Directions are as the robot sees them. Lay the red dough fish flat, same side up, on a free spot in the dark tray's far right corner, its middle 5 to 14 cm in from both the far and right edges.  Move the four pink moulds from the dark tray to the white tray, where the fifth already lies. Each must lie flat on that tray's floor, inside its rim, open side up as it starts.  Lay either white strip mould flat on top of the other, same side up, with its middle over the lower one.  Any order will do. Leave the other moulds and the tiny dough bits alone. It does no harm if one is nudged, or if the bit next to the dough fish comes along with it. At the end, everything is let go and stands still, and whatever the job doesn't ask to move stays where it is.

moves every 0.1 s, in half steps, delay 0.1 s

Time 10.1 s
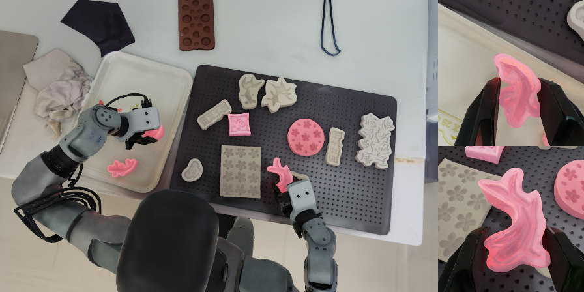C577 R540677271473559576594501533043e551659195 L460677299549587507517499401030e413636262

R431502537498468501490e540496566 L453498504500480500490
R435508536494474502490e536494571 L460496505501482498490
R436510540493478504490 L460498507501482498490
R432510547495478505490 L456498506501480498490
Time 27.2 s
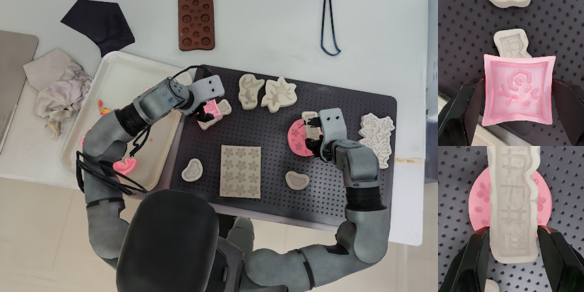C577 R563678295493591541599503511038e565631237 L495677318547587515532500405058e444636284

R446504516499466498490e493490520 L443498517500480500490
R449504518499466498490 L443500517498480501490
R441508518498462499490 L437502519498478501490
R445508517498466499490 L440504516498480501490
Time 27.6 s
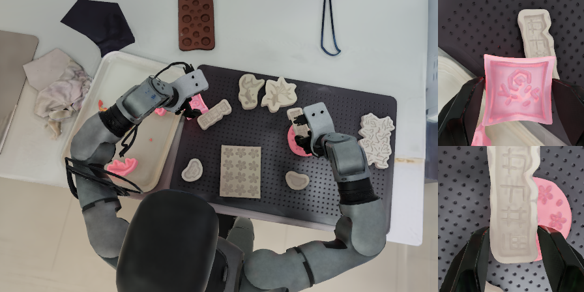C577 R555677298486591539596502529038e564630241 L485677321545587521543500410058e438636282

R449508518499466496490 L440504516500480500490
R441506520499464498490 L435502520500478500490
R445504519499466498490 L443502519500480500490
R447504518499466498490 L441504520500480500490
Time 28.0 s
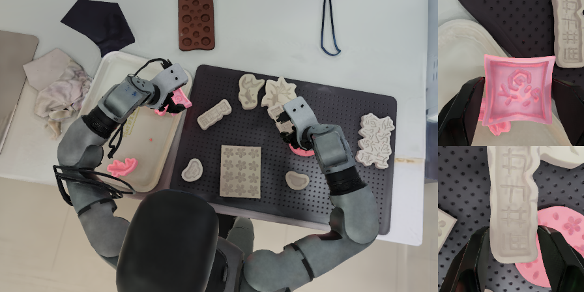C577 R546677301478591535588503547038e561630246 L474676324541587527555500416058e432636280

R444504521501462498490 L432506523498476501490
R449504520501468498490 L437506519498478501490
R454506521501468496490 L435508522500478500490
R448506522499466498490 L428510524500476500490
